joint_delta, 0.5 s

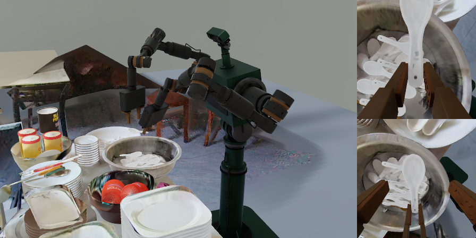R joints 31 104 147 53 129 -74 -70, 521 -60 214, 0 0 -100, -81 -58 0, 63. L joints -47 88 26 -103 -101 41 -46, 479 7 171, 28 -36 -89, -79 -61 0, 14. Base. Camera 893 1614 834, -32 -88 -34, -94 34 0

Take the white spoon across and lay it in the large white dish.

R499506487490512502496498 L511494491500493502539486 B500500500
